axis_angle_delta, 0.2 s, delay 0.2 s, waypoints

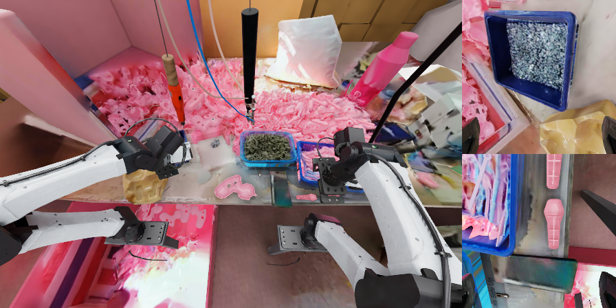R 156 -339 137, 18 -4 -98, -98 0 -18, 97. L 252 223 148, 59 24 -77, -72 -28 -64, 98. Camera -85 -48 663, 56 3 -82, 3 -100 -2

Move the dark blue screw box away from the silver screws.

done
